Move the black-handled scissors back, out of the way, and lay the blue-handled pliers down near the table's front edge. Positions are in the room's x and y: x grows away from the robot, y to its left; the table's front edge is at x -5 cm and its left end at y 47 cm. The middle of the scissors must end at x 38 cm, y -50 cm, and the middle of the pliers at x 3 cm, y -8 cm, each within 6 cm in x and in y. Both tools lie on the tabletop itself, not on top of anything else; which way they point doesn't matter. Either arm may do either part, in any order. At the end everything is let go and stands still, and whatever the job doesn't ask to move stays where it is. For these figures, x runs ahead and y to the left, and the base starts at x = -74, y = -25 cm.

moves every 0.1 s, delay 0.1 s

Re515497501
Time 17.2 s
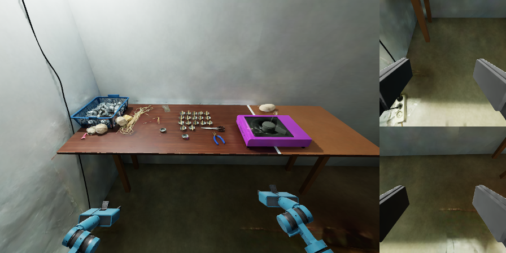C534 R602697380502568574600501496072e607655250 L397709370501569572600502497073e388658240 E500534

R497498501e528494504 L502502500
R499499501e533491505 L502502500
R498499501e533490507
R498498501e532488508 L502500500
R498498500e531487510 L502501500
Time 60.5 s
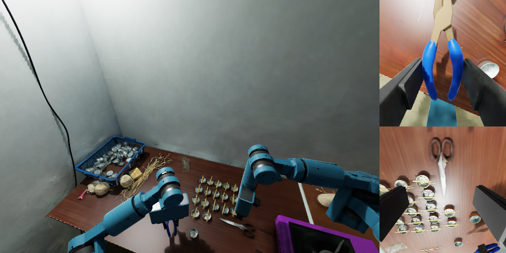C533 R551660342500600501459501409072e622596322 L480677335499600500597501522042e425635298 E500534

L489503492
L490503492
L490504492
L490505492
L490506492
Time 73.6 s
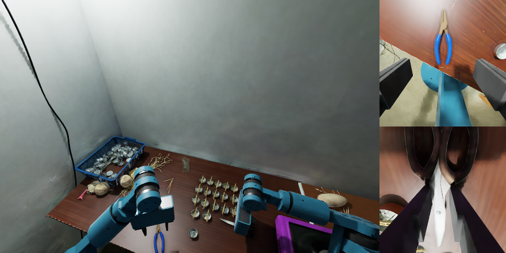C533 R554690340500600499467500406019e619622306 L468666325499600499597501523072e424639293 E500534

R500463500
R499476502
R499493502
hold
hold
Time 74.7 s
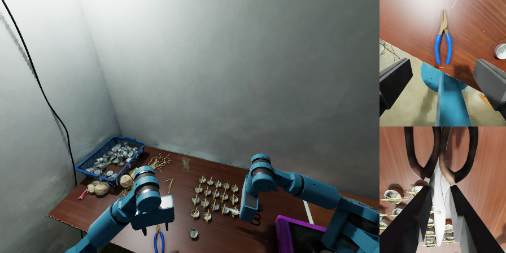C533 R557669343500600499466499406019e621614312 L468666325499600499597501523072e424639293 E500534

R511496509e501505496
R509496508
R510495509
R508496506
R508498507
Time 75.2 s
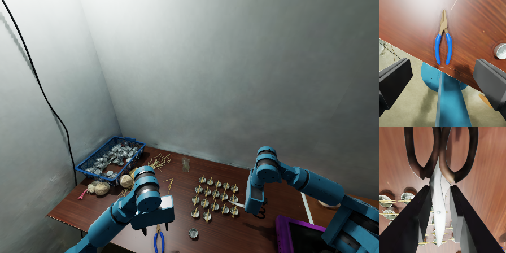C533 R562667347500600499466500406019e623614312 L468666325499600499597501523072e424639293 E500534

R510500509e500505496
R511501509e500507495
R509502507
R511500508
R509500507
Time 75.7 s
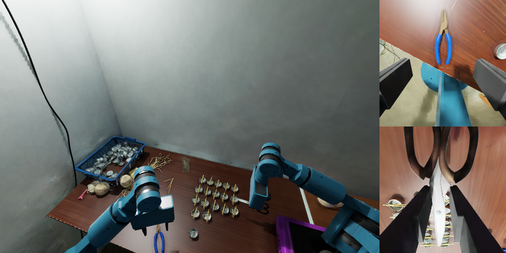C533 R568667352500600499467500406019e624614311 L468666325499600499597501523072e424639293 E500534

R509500508
R510500509
R511501509e500504497
R511501509e499505496
R510501508
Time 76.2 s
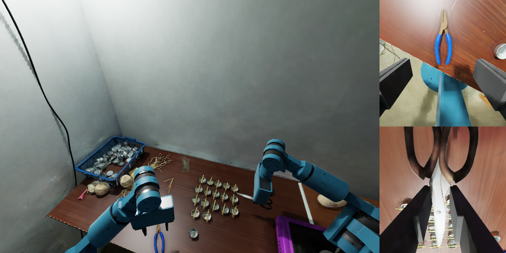C533 R573667357500600500466500406019e626614310 L468666325499600499597501523072e424639293 E500534

R509500507
R509501507
R510501508
R511500509
R511500509e500503498
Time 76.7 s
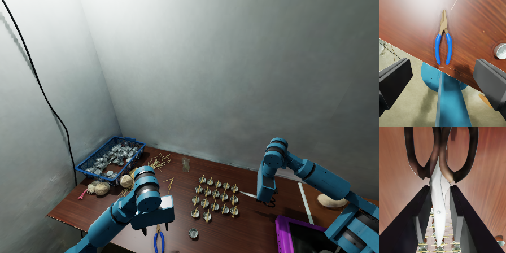C533 R578668360500600499467499406019e627614310 L468666325499600499597501523072e424639293 E500534

R511501509e498504498
R507501507
R508501507
R510501508
R512501509
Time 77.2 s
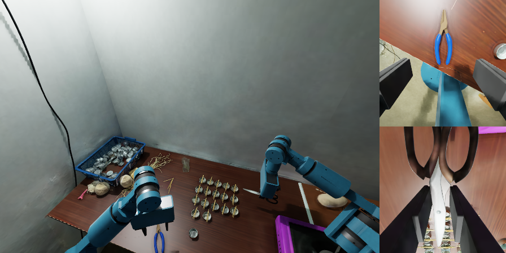C533 R583669364500600499467499406019e628614310 L468666325499600499597501523072e424639293 E500534

R511501509
R511501509e499502499
R509500507e497503499
R507503506
R509506507
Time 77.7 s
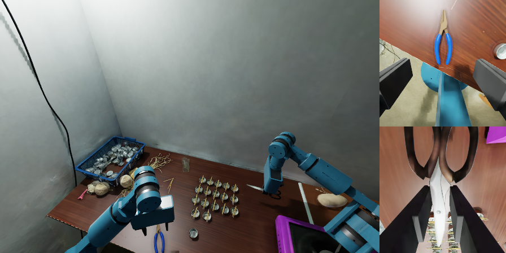C533 R589669369500600500466500406019e629613310 L468666325499600499597501523072e424639293 E500534

R510506508
R510506508
R510506508
R507504506
R505506504e496505498
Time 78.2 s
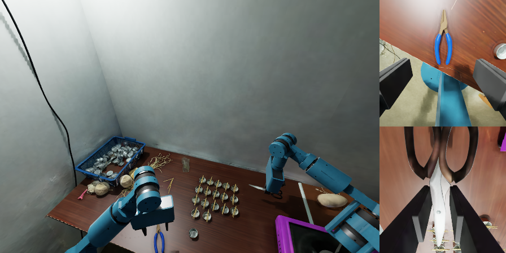C533 R593673372500600499466499406019e629613310 L468666325499600499597501523072e424639293 E500534

R505511504e495508496
R504513503
R505512504
R505512504
R503509503
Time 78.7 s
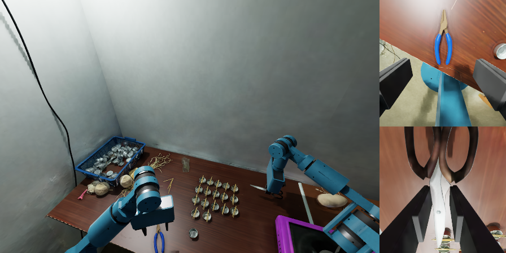C533 R596678375500600499466500406019e628615309 L468666325499600499597501523072e424639293 E500534

R502510501
R501512500
R501514500
R500514500
R500514500
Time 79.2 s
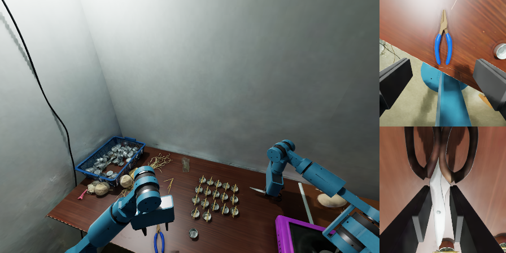C533 R597684376500600500466500406019e627616309 L468666325499600499597501523072e424639293 E500534

R501511500
R501508500
R500507500
R499505500
R500504499e496505497
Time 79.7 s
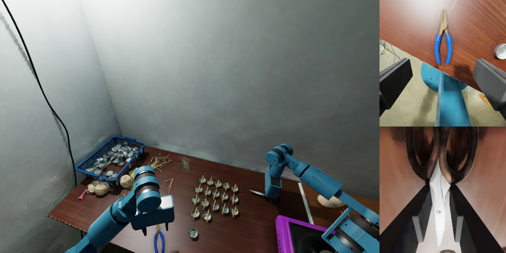C533 R597689376500600499466499406019e626618308 L468666325499600499597501523072e424639293 E500534

R500502500501500500521e497505497
R499501500501500500521
R500500500500500500512
hold
hold
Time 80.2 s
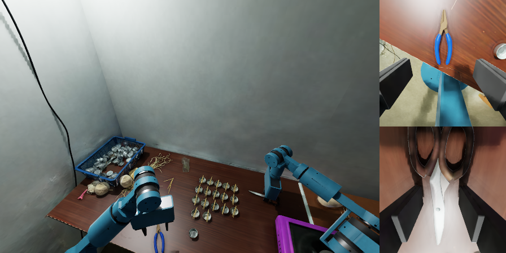C533 R597690376500600500466500406040e625619307 L468666325499600499597501523072e424639293 E500534

hold
R500493500
R500487500
R500474500
R500462500
R500453501500500500532
R500450502500500500532
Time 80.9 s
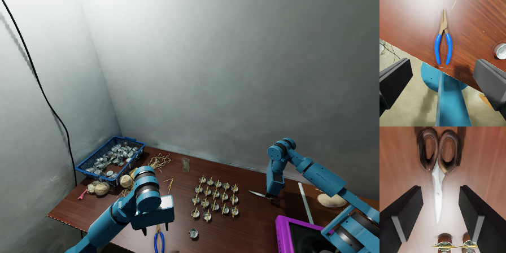C533 R597678375500600499466499406046e627616309 L468666325499600499597501523072e424639293 E500534

R500456502501500500520
R500463502
R500479501
R500494501
hold
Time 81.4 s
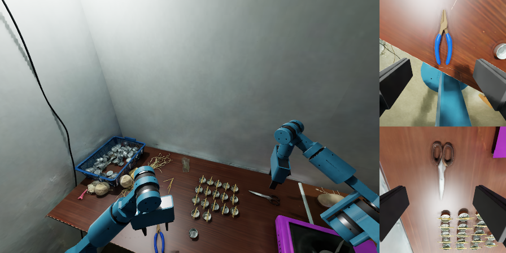C533 R597660376500600501466501406072e628609313 L468666325499600499597501523072e424639293 E500534

hold
hold
hold
hold
hold
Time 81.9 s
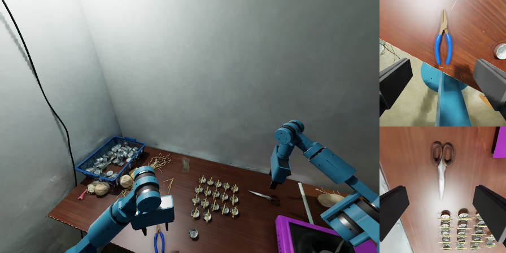C533 R597660376500600501466501406072e628609313 L468666325499600499597501523072e424639293 E500534

hold
hold
hold
hold
hold
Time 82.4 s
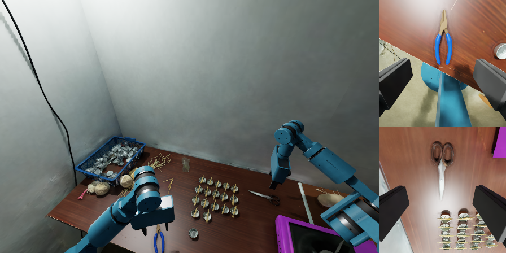C533 R597660376500600501466501406072e628609313 L468666325499600499597501523072e424639293 E500534

hold
hold
hold
hold
hold
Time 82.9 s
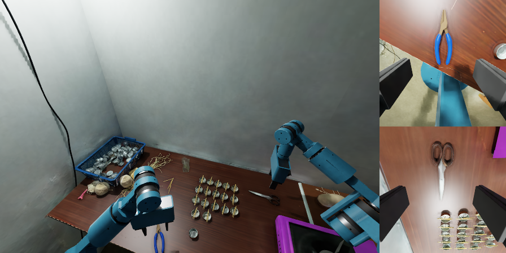C533 R597660376500600501466501406072e628609313 L468666325499600499597501523072e424639293 E500534

done
